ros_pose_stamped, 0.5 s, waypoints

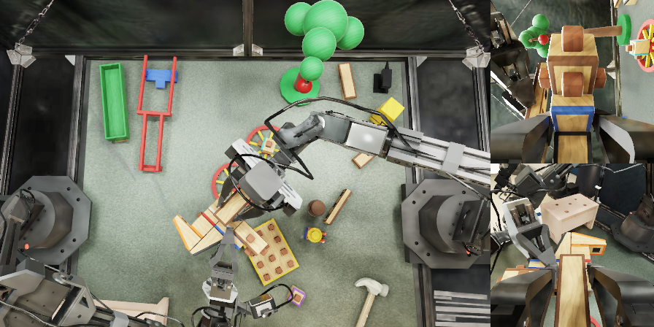R 21 28 240, -60 64 -47, 69 72 9, 31. L -20 30 186, 97 -24 0, 2 8 -100, 31. Camera 14 -3 861, 15 1 -99, 1 -100 0
right_pose: {position: {x: 0.0213, y: 0.0277, z: 0.2398}, orientation: {x: -0.298, y: -0.803, z: -0.230, w: 0.462}}
right_gripper: {position: 0.0309}
left_pose: {position: {x: -0.0205, y: 0.0297, z: 0.1865}, orientation: {x: -0.413, y: 0.573, z: -0.539, w: 0.459}}
left_gripper: {position: 0.0309}

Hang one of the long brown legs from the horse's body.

right_pose: {position: {x: 0.0208, y: 0.0259, z: 0.2355}, orientation: {x: -0.301, y: -0.803, z: -0.228, w: 0.461}}
right_gripper: {position: 0.0000}
left_gripper: {position: 0.0000}
